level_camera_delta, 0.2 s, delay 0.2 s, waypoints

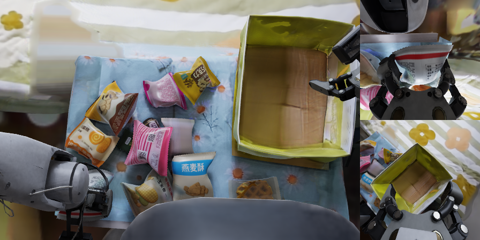R 303 812 249, -48 67 56, 76 -1 65, 121. L -225 1028 -31, 1 98 -19, -100 2 8, 103. Camera 1054, 0 99 16, 100 0 0

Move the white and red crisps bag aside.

R478506492500500501500 L501501501500500500517
